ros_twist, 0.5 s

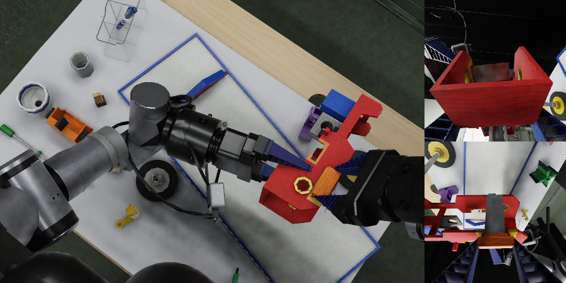R 383 -54 271, -13 45 -88, -99 -4 13, 52. L 384 -12 211, 22 -97 5, -10 -7 -99, 82. Camera 146 -2 1197, 19 14 -97, 59 -81 0

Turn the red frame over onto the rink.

right_twist: {linear: {x: 0.003, y: 0.002, z: 0.010}, angular: {x: 0.09, y: 0.03, z: -0.01}}
right_gripper: {position: 0.011}
left_twist: {linear: {x: -0.001, y: 0.000, z: 0.001}, angular: {x: 0.00, y: 0.00, z: 0.00}}
left_gripper: {position: 0.042}
